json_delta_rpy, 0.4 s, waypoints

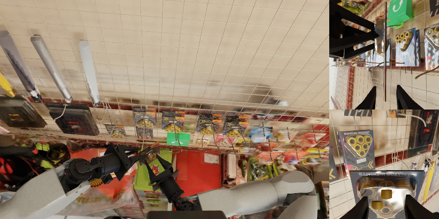R 387 91 510, 83 55 -1, -55 83 1, 42. L 380 136 593, 47 -70 -54, 83 56 1, 25. Camera 79 53 1434, 49 -1 -87, 0 -100 1

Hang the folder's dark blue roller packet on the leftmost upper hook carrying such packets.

{"right": {"position": {"x": -0.1, "y": 0.0, "z": -0.3}, "rotation": {"roll": 0.1, "pitch": -0.1, "yaw": 0.1}, "grip": 0.17}, "left": {"position": {"x": 1.0, "y": -1.3, "z": -1.6}, "rotation": {"roll": -0.1, "pitch": 0.1, "yaw": -0.3}, "grip": 0.00}}
